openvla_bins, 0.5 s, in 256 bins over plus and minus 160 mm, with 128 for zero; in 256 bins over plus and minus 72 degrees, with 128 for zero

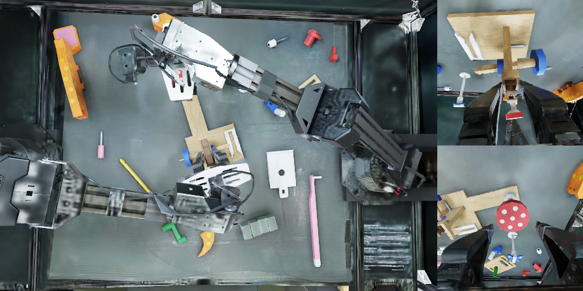R -77 -158 691, -5 5 100, -9 -100 4, 63. L -25 21 732, -18 -44 88, -96 29 -5, 22. Camera 846, 6 -5 -100

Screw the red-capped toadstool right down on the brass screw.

128 128 129 135 125 28 255 128 128 127 128 128 128 0
